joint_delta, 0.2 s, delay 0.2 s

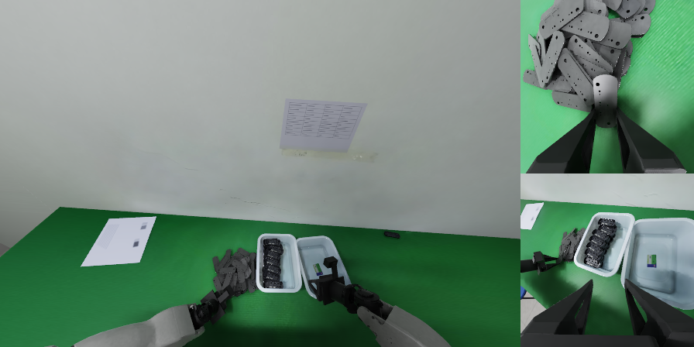R joints 16 -47 27 116 -60 -30 -16, 401 -169 234, 55 41 -73, 31 -91 -27, 51. L joints 22 51 -83 -86 37 17 -13, 390 220 22, 47 -24 -85, -74 -63 -23, 30. Torso joints -63. Base. Camera 155 60 985, 76 -1 -65, 0 -100 2

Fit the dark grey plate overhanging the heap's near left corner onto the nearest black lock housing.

R498461521485558597652499 L507537504437504511509493 B500500500
